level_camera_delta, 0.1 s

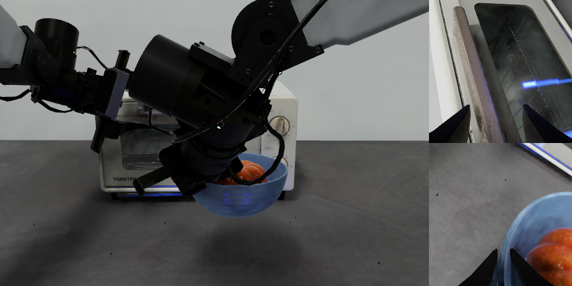R -28 198 507, -24 67 70, 82 -25 52, 7. L -110 158 727, 74 39 55, -30 92 -25, 37. Camera 339, 0 28 96, 100 0 0

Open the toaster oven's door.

R510495503502503500493 L502497509502498500500
